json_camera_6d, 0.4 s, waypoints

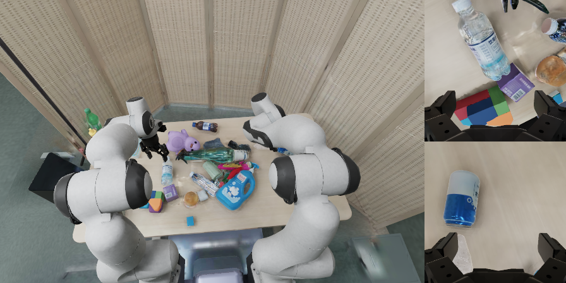R 333 10 1164, 42 60 68, -27 80 -54, 85. L -270 86 1112, 14 79 60, 91 13 -40, 85. Camera 1151, -2 -55 -83
{"right": {"position": [0.333, 0.010, 1.164], "rotation": [0.867, -0.046, -0.497, -0.269, 0.796, -0.542], "gripper": 0.085}, "left": {"position": [-0.270, 0.086, 1.112], "rotation": [0.391, -0.600, 0.698, 0.909, 0.133, -0.395], "gripper": 0.085}}

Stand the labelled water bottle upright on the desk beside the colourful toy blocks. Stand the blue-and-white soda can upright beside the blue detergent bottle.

{"right": {"position": [0.352, -0.016, 1.218], "rotation": [0.792, -0.068, -0.606, -0.331, 0.787, -0.521], "gripper": 0.085}, "left": {"position": [-0.274, 0.077, 1.150], "rotation": [0.168, -0.578, 0.799, 0.957, -0.099, -0.272], "gripper": 0.085}}
